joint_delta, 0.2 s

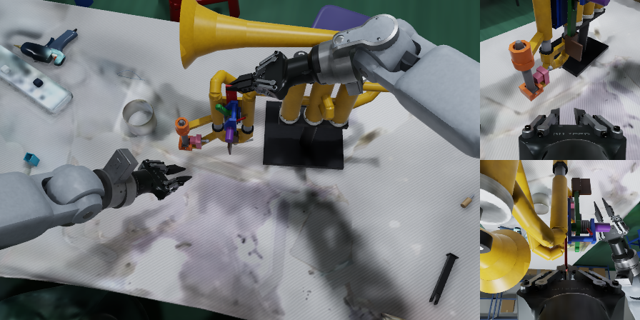R joints 34 75 -85 66 -94 1 51, 550 174 367, -11 87 -48, -99 -13 -1, 4. L joints 102 16 -22 -117 -80 2 2, 434 261 157, 54 -45 -71, -64 -77 0, 24. Camera 95 58 1046, 41 9 -91, 21 -98 0

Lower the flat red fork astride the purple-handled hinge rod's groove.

R496498499502498496498496 L500500500500500500500501
